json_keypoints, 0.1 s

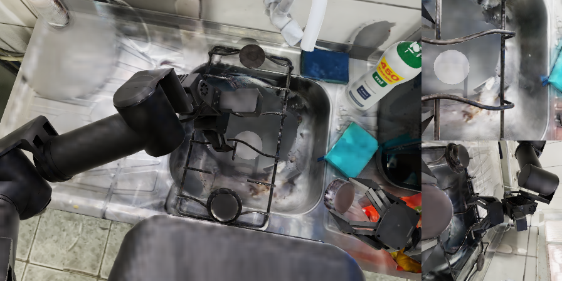R 240 -216 254, 41 87 -27, 91 -42 0, 65. L 368 7 146, 0 -52 -85, -100 1 0, 87. Camera 154 22 881, 23 4 -97, 18 -98 0
{"right": {"points": [191.7, -321.4, 285.7, 201.8, -198.6, 253.9, 278.9, -234.4, 253.7]}, "left": {"points": [368.1, 69.3, 248.5, 313.9, 7.2, 146.1, 421.3, 6.6, 145.9]}}

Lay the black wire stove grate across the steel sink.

{"right": {"points": [191.7, -321.5, 285.8, 206.6, -200.9, 253.9, 274.1, -232.2, 253.6]}, "left": {"points": [371.2, 70.2, 246.2, 338.2, 7.2, 144.1, 404.4, 7.2, 144.1]}}
